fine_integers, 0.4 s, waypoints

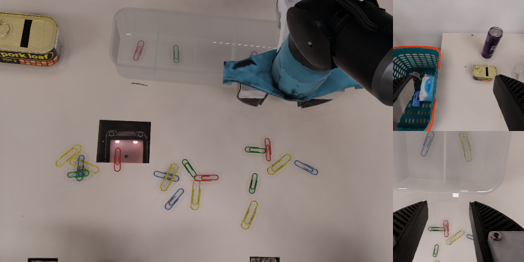R 284 -170 58, 14 -3 -99, -2 -100 2, 47. L 213 289 339, 80 -1 -60, 1 -100 2, 94. Camera 7 -11 699, 34 -7 -94, -1 -100 7
28396,-17039,5770,31092,-247,2131,4737,21347,28932,33862,27946,344,13980,9380

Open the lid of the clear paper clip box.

29334,-16896,4906,31202,-45,1825,4570,21349,28930,33865,27944,345,13981,9380
